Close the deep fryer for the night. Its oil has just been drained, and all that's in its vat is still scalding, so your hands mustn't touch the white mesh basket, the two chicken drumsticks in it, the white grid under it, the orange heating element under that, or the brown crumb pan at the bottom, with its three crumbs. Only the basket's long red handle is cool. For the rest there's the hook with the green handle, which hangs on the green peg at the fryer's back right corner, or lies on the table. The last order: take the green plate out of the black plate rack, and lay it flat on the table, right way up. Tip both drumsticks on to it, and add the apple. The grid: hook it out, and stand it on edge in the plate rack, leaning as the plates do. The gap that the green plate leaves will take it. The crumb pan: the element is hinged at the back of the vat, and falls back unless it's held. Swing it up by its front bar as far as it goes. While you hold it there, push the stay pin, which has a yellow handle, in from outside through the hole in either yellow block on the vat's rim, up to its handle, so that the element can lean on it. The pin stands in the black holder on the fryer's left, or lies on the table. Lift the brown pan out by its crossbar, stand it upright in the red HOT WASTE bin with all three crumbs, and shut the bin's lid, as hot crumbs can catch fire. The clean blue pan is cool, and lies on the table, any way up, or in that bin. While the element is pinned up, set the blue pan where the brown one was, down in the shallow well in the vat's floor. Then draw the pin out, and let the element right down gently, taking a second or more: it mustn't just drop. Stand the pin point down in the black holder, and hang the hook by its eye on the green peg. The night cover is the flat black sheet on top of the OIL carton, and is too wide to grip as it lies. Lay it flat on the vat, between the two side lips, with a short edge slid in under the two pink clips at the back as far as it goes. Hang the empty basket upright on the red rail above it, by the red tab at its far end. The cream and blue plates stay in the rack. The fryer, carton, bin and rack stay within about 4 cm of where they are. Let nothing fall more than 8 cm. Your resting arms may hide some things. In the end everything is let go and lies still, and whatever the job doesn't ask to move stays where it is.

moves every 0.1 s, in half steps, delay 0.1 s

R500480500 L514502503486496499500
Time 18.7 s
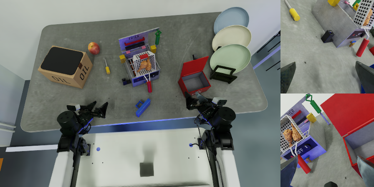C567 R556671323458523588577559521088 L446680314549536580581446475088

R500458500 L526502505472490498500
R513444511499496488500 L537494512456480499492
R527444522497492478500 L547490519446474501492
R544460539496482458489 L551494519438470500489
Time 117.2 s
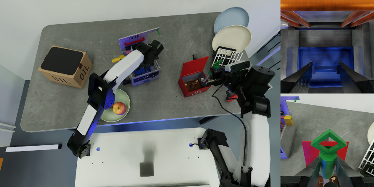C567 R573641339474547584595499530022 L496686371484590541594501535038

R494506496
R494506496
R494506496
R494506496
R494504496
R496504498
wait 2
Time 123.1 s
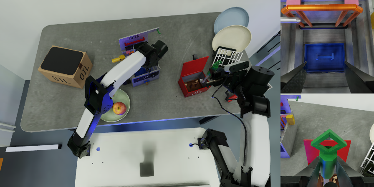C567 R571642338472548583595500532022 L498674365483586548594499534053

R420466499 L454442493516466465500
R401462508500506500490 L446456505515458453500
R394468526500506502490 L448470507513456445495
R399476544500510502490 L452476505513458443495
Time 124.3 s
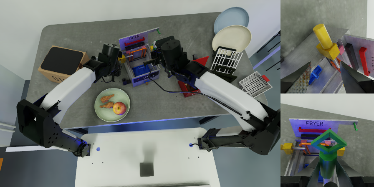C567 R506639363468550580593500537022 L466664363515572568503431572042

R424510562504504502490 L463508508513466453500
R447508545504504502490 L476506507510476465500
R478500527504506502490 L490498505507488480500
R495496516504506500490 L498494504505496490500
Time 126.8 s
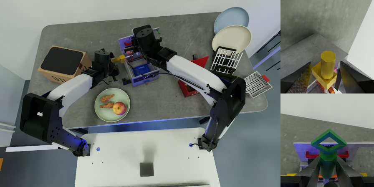C567 R492641381469546583594501534022 L462673371518564575473430566042

R498482506 L503504512
R498486504 L500500506
R498496508 L500498504502500502460
R495500512 L500500504500500502460
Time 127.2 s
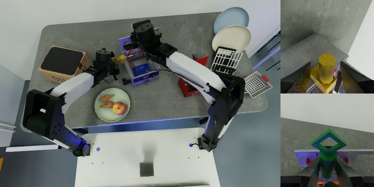C567 R491637382469546583594501534022 L462674373519563575473430566027

R495502512 L500500502500500502473
R497502510 L500500502500500502481
R498502506 L500500502500500502481
L500500502500500502481
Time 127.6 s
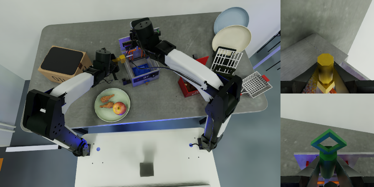C567 R490637384469546583594501534022 L462674373519563575473430566020

hold
hold
L492498500500500504490
L486498495500498506490
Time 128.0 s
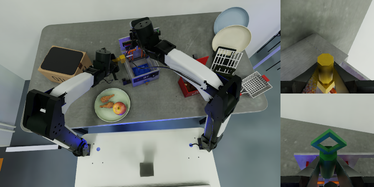C567 R490637384469546583594501534022 L462674373518563575473430566020

L473496490498496508490
L463496486495494510490
L453496481497494510490
L445496481500496508490
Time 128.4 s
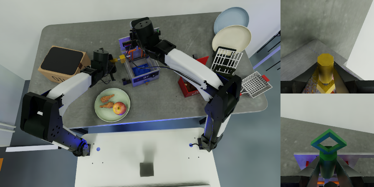C567 R490637384469546583594501535022 L456673370513566574475430567020

L437498478
L437500476
L456498469503510510490
L476496461509522521490
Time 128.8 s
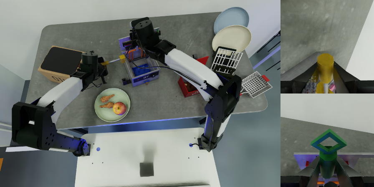C567 R490637384469546583594501535022 L445673365511566574478429567020

R504502492 L505494456514538533490
R509504484 L519492455520546543490
R512506473 L528490460523550547490
R512502467 L528490464525550550490
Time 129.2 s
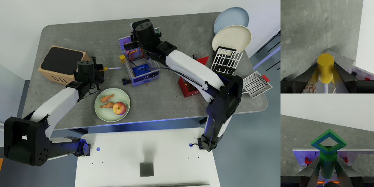C567 R492639382469548582594500535022 L447672356516562577513421560020

R512504465 L528488470525548550490
R512506467 L528488474527548552490
R512508469 L525486479529546552490
R512510469 L525486483529544552490
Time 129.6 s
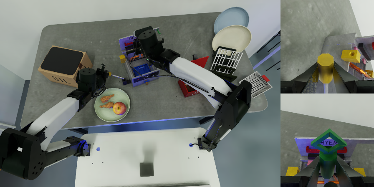C567 R494642375469548582593499536022 L453671350523555580553424538020

R512512471 L529484490531544552490
R510514473 L530486494531544554490
R509518474 L532484498533542554490
R509518474 L534484502535540552490
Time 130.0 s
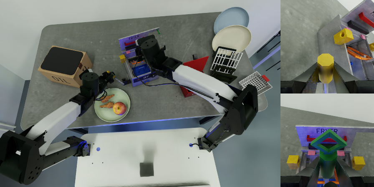C567 R496647369469548582593499536022 L459669348529549582582442506020

R509520478504502502490 L536484508535540552490
R507520480506502502490 L537484510537538552490
R507522482504502504490 L543480516539538552490
R507522484504504504490 L547478521539536552490
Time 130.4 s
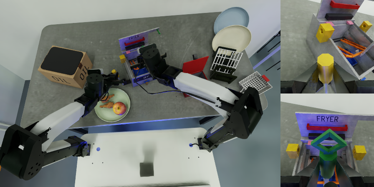C567 R498652365469548582593499536022 L465668349534543583593470478020

R507522488504504504490 L539478520534528540490
R505522490504502504490 L531478520526522530490
R502516494 L517484513515512515490
R500512496504502504490 L508488504508506504490
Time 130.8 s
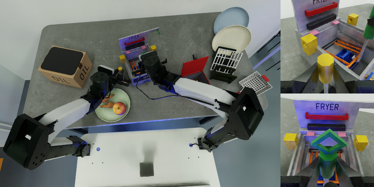C567 R499659362469548582593499536022 L472666353539538584591499458020

R500512496 L504492500
R500514496 L504492500
R500514498 L504492502
R500516498 L504492500
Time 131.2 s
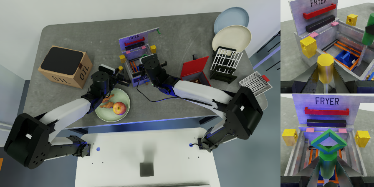C567 R499663362469547583594499535022 L472666353539538584591500458020

R500516496 L504492500
R500516496 L504492500
R505512486 L502492500
R509506478 L502492500
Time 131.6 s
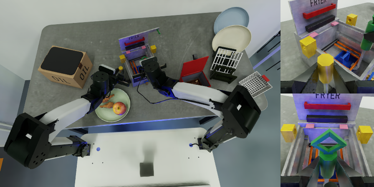C567 R499666361469547583593499536022 L472666353539537584591500458020

R509498478 L502494500
R507494482 L502494500
R505496490 L502496500
R504496494 L502496500
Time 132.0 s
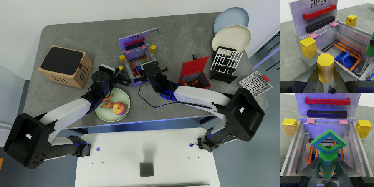C567 R501667357469547583593499536022 L472665353539537584591500458020

R504486498 L502496500
R502478498 L502496500
R502460498 L502496500
R502448498
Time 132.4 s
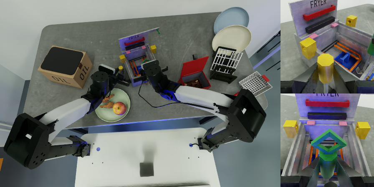C567 R501663357469546583593500536022 L472665353539536584591500458020

R502438498
R504438496
R504432496
R504426496
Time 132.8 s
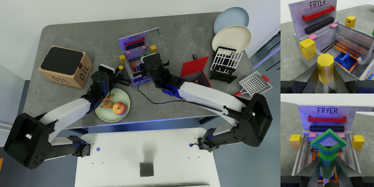C567 R500652358468546583593500536022 L472665353540536584590500457020

R504440496
R506456496
R506482496
R504494496
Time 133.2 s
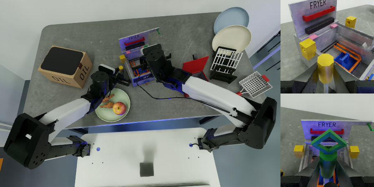C567 R500641358469546583594500535022 L472665353540536584591500457020

hold
R502498498
R502496498
R502496498
hold
R502496498
R502496498
R502496498
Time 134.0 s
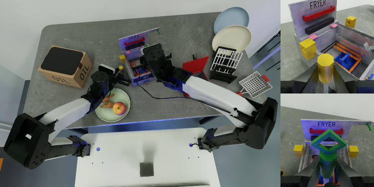C567 R501641357469546583594500535022 L472665353540536584591500457020

hold
hold
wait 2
R519490517 L500504500
R538478534 L500508500
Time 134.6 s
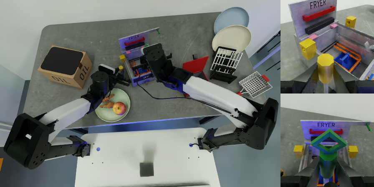C567 R501641358469546583594500535022 L472665353540536584591500457020

R567468556 L500514500
R580466565 L500518500500498502490
R572500580 L502522500
R553534589500494498490 L502526500
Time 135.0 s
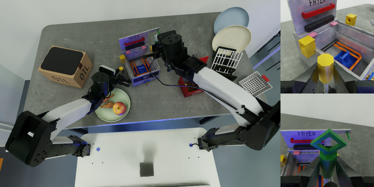C567 R517635371471545584595501532022 L472668353540536584590500457020

R525570594500492498490 L500530502
R511578595502492498490 L500534502
R499584582504494500490 L500532500
R500584574504496502490 L500526500
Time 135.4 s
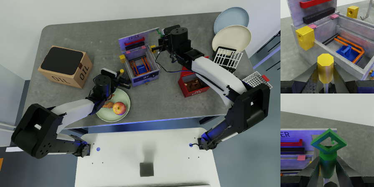C567 R522650387471548583594500533022 L472674353539537584591501458020

R497564546506496502490 L500518502
R499550522504496502490 L500512502
R494520508504496502490 L500506500
R496506504
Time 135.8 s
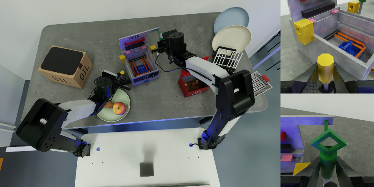C567 R522663395470547583594500534022 L472677353539536585591501458020

L500500500500500500521
L500502500500500500521
L500502500500500500517
hold
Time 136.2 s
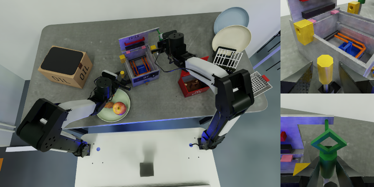C567 R522663395470546583594500534022 L472676353539536585591501458039

L498506500
L498506500
L500506498
L500506498
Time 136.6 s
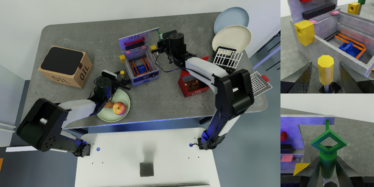C567 R522663395469546583594500535022 L472676354539536585591501458040

L500506498
L500506498
L500506498
L500506498
L500504498
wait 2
R498502506 L495498486
R495506510 L490492473
R493506518 L482484459
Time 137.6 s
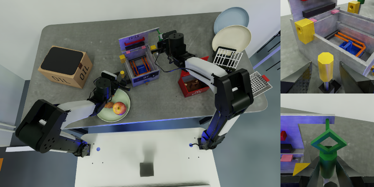C567 R522664395469546583594500535022 L471676352539536585591501458040

R491504524 L477480451
R488502527 L454466467492498502500
R488502527 L434456490488496503500
R491502526 L411450515480496505506
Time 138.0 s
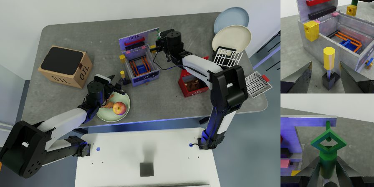C567 R520665400469546583594500535022 L462668346537537585592499460040

R493504524 L400450526476498505506
R495508516 L392456530474500505507
R495512510 L392462528472500504500
R498512506 L388470530472500504506
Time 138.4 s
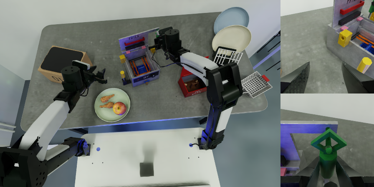C567 R519667404469546583594500534022 L440658353533550580593496465048

R498506504 L388476532472500504500
L386486532472500504506
L386490532472500502505
R500500500502500498517 L384500533472500502507
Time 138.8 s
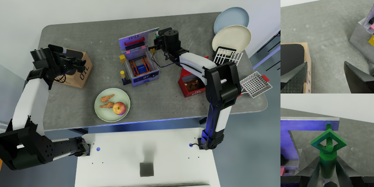C567 R518668404469546583594500535022 L419653360529562573595493468055

R500500500502500498517 L384508533472500502505
R500502500500500500514 L386520532472500502506
L388528532474498501505
R503498486 L390538530474498501500
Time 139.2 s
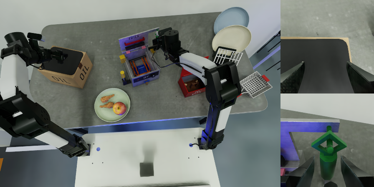C567 R518668404469545584594500535037 L395655369525574562596490473063

R509490474 L390544530474498501500
R514478459 L417544521478498501500
R517470447 L443540511482500501500
R538458438490500495500 L476520503490502499500
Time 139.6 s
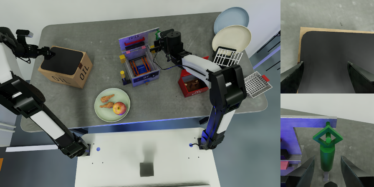C567 R521664397469545584594500535038 L374663376523583551596487477064

R558448435480502491500 L492508496494500500500
R584442429467504488500 L500500496
R599448421457504486500
R607466410451502483506
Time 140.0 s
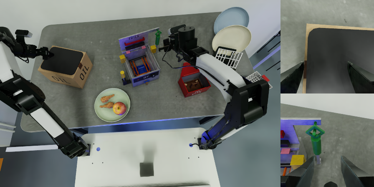C567 R533652387473556578594500533038 L373664376523584550596487477064

R612482402449502483506
R614504396445502481505
R614514396445502483500
R587524413455500485500
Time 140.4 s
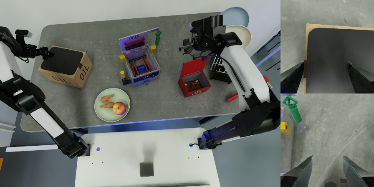C567 R558647370484581556596499529045 L373664375523584549596487477064

R562524431467498490500
R526514461482496495500
R507504480492498500500
R497498490
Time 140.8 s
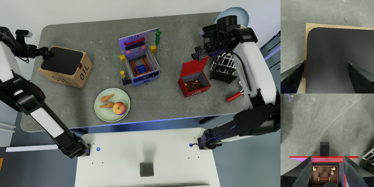C567 R566650362487589544596499530045 L373664375523584549596487477064

R496498492
R498498492
R498498492
R498498492
R498498492
R498498494
R498498496
